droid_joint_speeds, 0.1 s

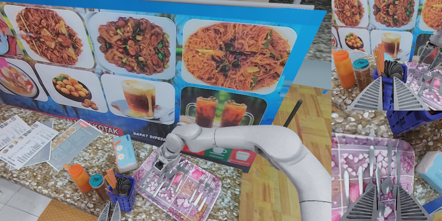R joints 52 -14 -121 -87 19 -10 46, 549 88 110, 18 23 -96, 55 79 29, 43. L joints 139 48 -16 -157 -34 -5 40, 336 271 199, 93 3 -37, 4 -100 1, 21. Camera 20 46 1029, 71 1 -70, -1 -100 -3

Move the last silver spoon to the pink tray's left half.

[0.19, -0.23, -0.07, -0.40, 0.01, -0.12, 0.01, 0.54, 0.00, 0.00, 0.00, 0.00, 0.00, 0.00, 0.00, 0.82]
